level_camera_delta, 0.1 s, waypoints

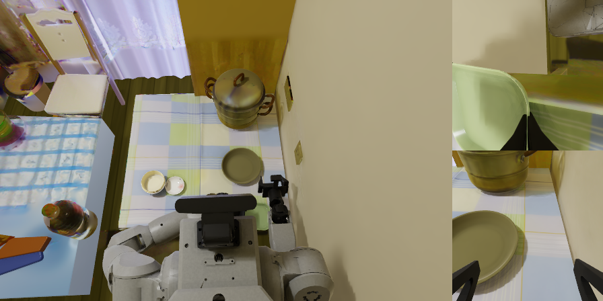R 194 1217 468, -5 38 92, 100 0 5, 89. L 65 1357 305, 47 87 -17, -88 48 5, 1. Camera 1377, -1 89 45, 100 1 0

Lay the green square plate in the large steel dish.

R500500500500500500499 L494467502501499500499
